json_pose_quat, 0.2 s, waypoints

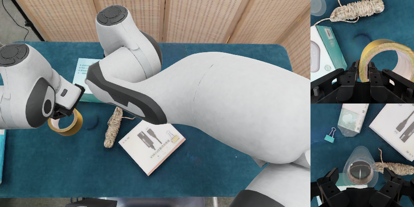R 500 128 174, 0 0 -100, -100 2 0, 85. L 393 319 160, 0 0 -100, -95 30 0, 14. Camera 177 11 835, 36 2 -93, 10 -100 2
{"right": {"position": [0.500, 0.128, 0.174], "rotation": [0.003, 0.699, -0.716, 0.000], "gripper": 0.085}, "left": {"position": [0.393, 0.319, 0.160], "rotation": [0.003, -0.591, 0.806, 0.000], "gripper": 0.014}}

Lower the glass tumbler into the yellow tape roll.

{"right": {"position": [0.501, 0.129, 0.175], "rotation": [0.003, 0.699, -0.715, 0.000], "gripper": 0.081}, "left": {"position": [0.392, 0.319, 0.160], "rotation": [0.003, -0.592, 0.806, -0.001], "gripper": 0.000}}
